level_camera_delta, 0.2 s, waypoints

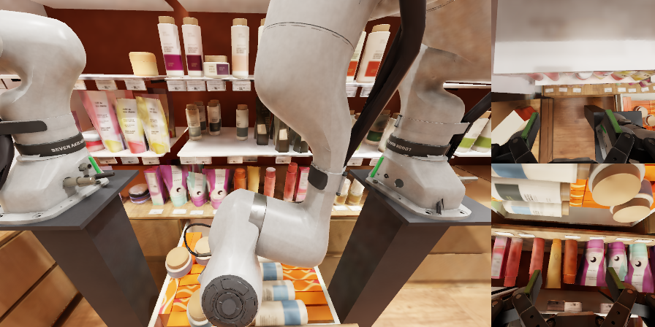R -17 448 379, 0 60 80, -99 9 -7, 91. L -700 -105 547, 0 87 49, 100 -2 4, 91. Camera 851, 1 46 89, 100 -1 0

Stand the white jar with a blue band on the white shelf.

R485528481496489504499 L500500500500500500501
